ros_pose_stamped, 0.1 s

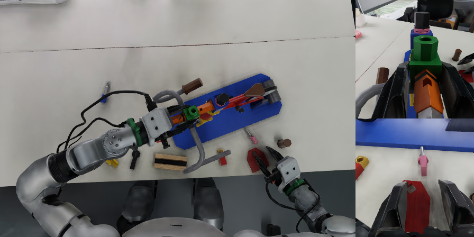R 208 -234 29, 72 50 -48, 56 -83 -1, 32. L 281 -21 219, 40 -88 -25, -91 -42 0, 26. Camera 176 -7 862, 15 2 -99, 3 -100 -1
right_pose: {position: {x: 0.2082, y: -0.2335, z: 0.0292}, orientation: {x: -0.824, y: -0.251, z: -0.484, w: 0.153}}
right_gripper: {position: 0.0319}
left_pose: {position: {x: 0.2806, y: -0.0207, z: 0.2186}, orientation: {x: 0.664, y: -0.428, z: 0.517, w: 0.330}}
left_gripper: {position: 0.0260}

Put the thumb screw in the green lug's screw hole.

right_pose: {position: {x: 0.2083, y: -0.2325, z: 0.0282}, orientation: {x: -0.825, y: -0.251, z: -0.481, w: 0.154}}
right_gripper: {position: 0.0327}
left_pose: {position: {x: 0.2805, y: -0.0207, z: 0.2187}, orientation: {x: 0.664, y: -0.427, z: 0.517, w: 0.330}}
left_gripper: {position: 0.0000}
